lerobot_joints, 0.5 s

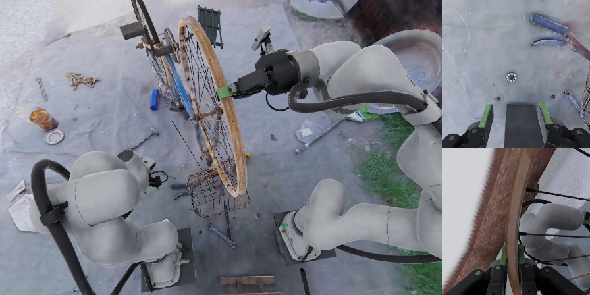R joints 55 -48 -17 -126 72 119 -13, 227 10 1060, -21 98 1, 43 10 -90, 16. L joints 5 -2 3 -169 -1 161 3, 293 371 308, -11 -3 -99, 15 -99 1, 64. Camera -103 66 1447, 46 -7 -89, -16 -99 0
{"right_j1.pos": 54.6, "right_j2.pos": -48.2, "right_j3.pos": -16.7, "right_j4.pos": -126.1, "right_j5.pos": 72.3, "right_j6.pos": 118.9, "right_j7.pos": -12.7, "right_grip.pos": 18, "left_j1.pos": 5.2, "left_j2.pos": -2.1, "left_j3.pos": 3.0, "left_j4.pos": -169.0, "left_j5.pos": -1.4, "left_j6.pos": 160.7, "left_j7.pos": 3.1, "left_grip.pos": 71}

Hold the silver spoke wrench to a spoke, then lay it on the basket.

{"right_j1.pos": 58.2, "right_j2.pos": -32.1, "right_j3.pos": -25.5, "right_j4.pos": -108.7, "right_j5.pos": 72.6, "right_j6.pos": 111.2, "right_j7.pos": 3.0, "right_grip.pos": 0, "left_j1.pos": 6.6, "left_j2.pos": 13.4, "left_j3.pos": 0.1, "left_j4.pos": -166.4, "left_j5.pos": -6.1, "left_j6.pos": 170.8, "left_j7.pos": 5.6, "left_grip.pos": 70}
